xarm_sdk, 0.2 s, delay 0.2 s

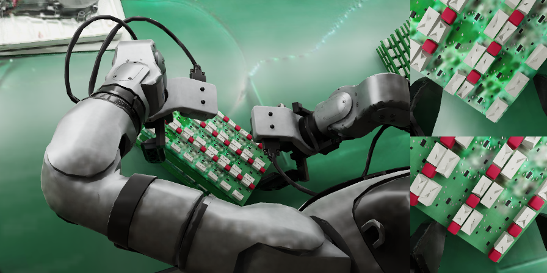R 186 -58 31, 7 37 -93, 95 -31 -5, 80. L 259 85 33, -12 -36 -93, -95 31 1, 80. Camera -30 373 724, 33 -44 -84, -33 -88 33
right.set_servo_cartesian([186.0, -57.8, 30.9, -177.2, -21.8, 71.1])
right.set_gripper_position(850)
left.set_servo_cartesian([259.2, 84.6, 32.9, 179.5, -22.2, -107.8])
left.set_gripper_position(850)

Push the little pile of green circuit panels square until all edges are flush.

right.set_servo_cartesian([180.4, -59.5, 32.6, -179.0, -22.0, 71.2])
right.set_gripper_position(845)
left.set_servo_cartesian([266.1, 91.7, 32.7, 178.6, -22.5, -108.0])
